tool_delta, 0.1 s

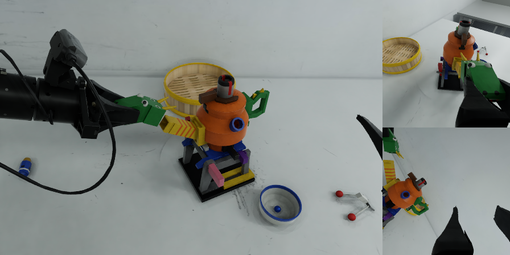R 220 178 238, -44 -11 89, 51 -85 15, 56. L -96 271 339, 82 44 38, 45 -9 -89, 30. Camera 515, 1 67 74, 100 -1 0

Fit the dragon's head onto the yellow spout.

R500500500500500500501 L492500504501501505489
